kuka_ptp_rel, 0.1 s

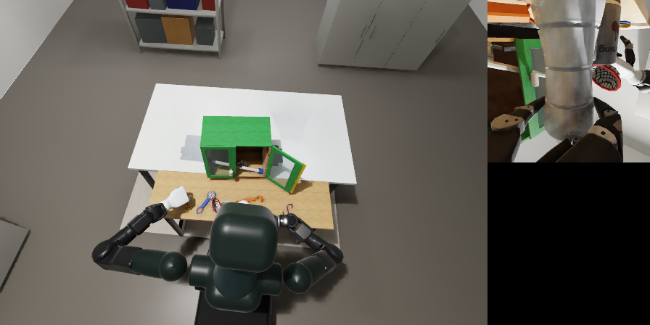R joints -25 -39 46 -18 -144 4 -43, 308 -9 121, 59 81 0, -81 59 0, 56, tips 22 57 204, 18 131 202, 3 69 135, -20 76 137, -43 84 138. L joints -7 66 -23 -24 64 -19 -12, 347 311 45, 29 1 -96, 58 -80 17, 49, tips 5 79 186, 9 148 181, 20 97 133, 42 104 129, 65 111 125. Camera -82 -16 1277, 49 2 -87, 9 -100 2

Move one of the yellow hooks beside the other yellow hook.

R: PTP_REL {A1 -0.06, A2 -0.01, A3 -0.03, A4 -0.11, A5 0.04, A6 -0.06, A7 0.05}
R: GRIP(11.3)
L: PTP_REL {A1 -1.20, A2 1.96, A3 -3.20, A4 1.08, A5 3.26, A6 0.06, A7 5.35}
L: GRIP(54.0)
